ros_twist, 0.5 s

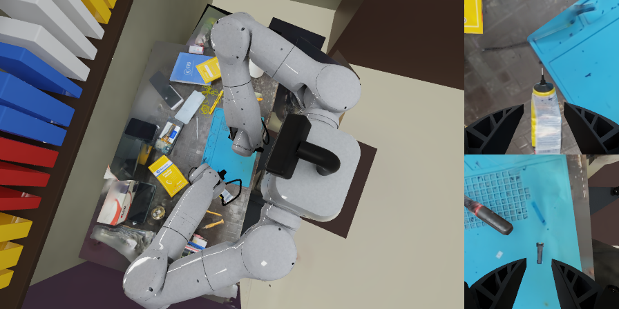R 157 -85 40, 0 -13 -99, -100 1 0, 30. L 215 120 41, 1 0 -100, -38 -93 0, 56. Camera 126 130 1091, 6 -15 -99, -92 -40 0

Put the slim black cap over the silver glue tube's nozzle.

right_twist: {linear: {x: -0.001, y: -0.004, z: -0.042}, angular: {x: -0.01, y: 0.01, z: -0.02}}
right_gripper: {position: 0.026}
left_twist: {linear: {x: 0.002, y: -0.001, z: -0.042}, angular: {x: 0.00, y: 0.00, z: 0.00}}
left_gripper: {position: 0.053}
